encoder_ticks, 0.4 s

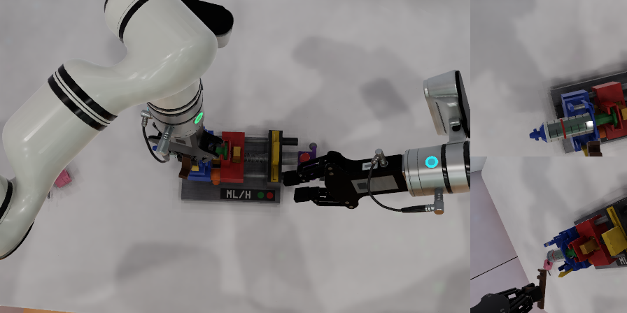R joints 32 89 -115 -54 -58 -76 192, 315 -66 167, -6 88 -47, -42 -45 -79, 29. L joints -73 -108 100 58 130 106 -213, 353 78 157, -8 -1 -100, -23 -97 2, 11. Camera 158 9 917, 25 1 -97, 4 -100 0
2414,3063,742,1430,1388,1186,4237,29,1222,815,3187,2710,3522,3250,-373,11

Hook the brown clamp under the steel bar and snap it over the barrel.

2414,3063,742,1430,1388,1186,4237,29,1213,788,3219,2611,3546,3151,-467,0
